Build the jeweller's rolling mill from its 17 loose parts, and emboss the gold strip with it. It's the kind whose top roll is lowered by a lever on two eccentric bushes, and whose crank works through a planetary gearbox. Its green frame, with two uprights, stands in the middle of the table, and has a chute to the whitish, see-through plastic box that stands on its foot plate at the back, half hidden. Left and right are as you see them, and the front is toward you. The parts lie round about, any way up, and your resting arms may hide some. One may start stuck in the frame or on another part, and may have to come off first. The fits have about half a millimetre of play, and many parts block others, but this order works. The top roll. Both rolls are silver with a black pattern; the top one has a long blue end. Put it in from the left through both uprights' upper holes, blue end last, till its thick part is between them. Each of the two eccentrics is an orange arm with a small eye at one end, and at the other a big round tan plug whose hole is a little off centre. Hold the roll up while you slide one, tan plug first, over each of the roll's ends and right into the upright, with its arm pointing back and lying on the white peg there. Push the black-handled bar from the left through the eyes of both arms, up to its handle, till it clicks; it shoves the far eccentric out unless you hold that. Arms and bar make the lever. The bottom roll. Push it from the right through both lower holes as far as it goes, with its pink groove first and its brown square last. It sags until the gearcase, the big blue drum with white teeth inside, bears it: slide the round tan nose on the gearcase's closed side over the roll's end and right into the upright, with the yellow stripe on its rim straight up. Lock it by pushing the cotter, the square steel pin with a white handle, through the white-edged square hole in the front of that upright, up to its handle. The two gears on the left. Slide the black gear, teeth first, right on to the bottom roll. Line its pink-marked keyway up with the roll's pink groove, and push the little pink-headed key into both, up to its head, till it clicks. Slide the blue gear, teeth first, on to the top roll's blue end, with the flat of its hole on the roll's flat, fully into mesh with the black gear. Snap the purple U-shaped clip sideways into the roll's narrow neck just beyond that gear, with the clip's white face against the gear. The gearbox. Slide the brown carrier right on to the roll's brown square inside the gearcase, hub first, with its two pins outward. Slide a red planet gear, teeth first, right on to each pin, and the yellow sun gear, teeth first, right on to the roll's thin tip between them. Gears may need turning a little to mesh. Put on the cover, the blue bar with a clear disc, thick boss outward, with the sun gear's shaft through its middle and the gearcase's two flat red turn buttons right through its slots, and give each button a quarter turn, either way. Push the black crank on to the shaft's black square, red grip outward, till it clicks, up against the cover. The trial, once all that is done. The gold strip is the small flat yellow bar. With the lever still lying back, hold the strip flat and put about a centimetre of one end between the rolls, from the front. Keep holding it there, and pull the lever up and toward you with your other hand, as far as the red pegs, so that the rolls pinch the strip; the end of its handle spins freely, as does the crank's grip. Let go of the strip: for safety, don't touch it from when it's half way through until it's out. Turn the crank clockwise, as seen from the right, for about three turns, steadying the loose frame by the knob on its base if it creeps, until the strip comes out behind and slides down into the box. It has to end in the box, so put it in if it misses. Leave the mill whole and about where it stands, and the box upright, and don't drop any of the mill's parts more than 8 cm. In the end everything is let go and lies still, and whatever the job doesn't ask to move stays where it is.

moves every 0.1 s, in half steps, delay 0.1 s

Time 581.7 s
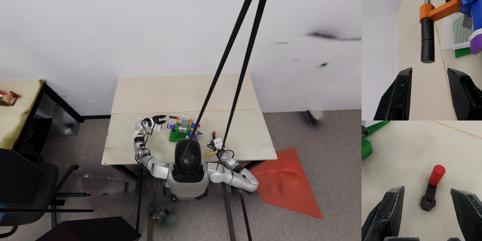C562 R555758353479544587592478534040e586719277 L472739385582533547492588453033e439731322

R482432509528462478500
R485436508528464478500e504460499
R485438508528464478500e502468500
R487442506530464479500
